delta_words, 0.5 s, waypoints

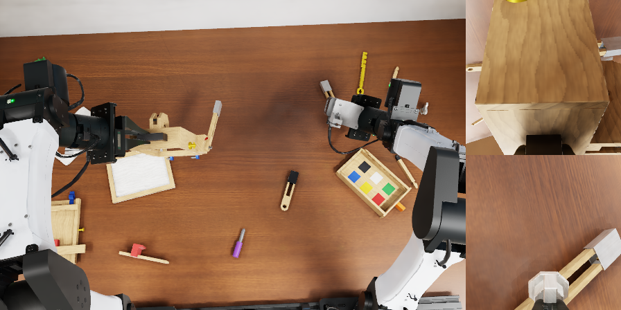R 264 847 453, -43 67 60, 24 -56 80, 4. L -170 670 299, 66 72 23, -3 -27 96, 14. Camera 896, 0 93 37, 100 0 0

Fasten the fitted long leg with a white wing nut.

R left 169 up 49 near 52 tipaway 20 ccw 27 tipleft 14 close 4 L right 0 tipaway 0 close 14
